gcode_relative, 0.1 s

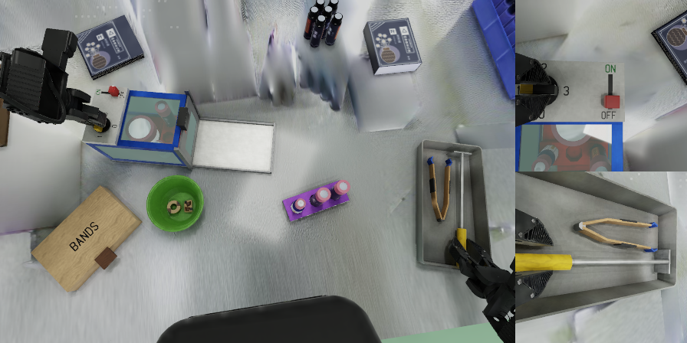R 170 -551 25, 67 -13 -73, -19 -98 0, 30. L 504 367 184, 20 6 -98, -13 -99 -8, 13. Camera 176 -2 830, 27 -1 -96, -5 -100 0

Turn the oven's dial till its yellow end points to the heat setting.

T1 G91 G1 X0.1 Y-0.1 Z-0.4 A0.0 B0.3 C-0.1 S37.5
T2 G91 G1 X0.0 Y0.0 Z0.0 A0.0 B0.0 C0.0 S10.6
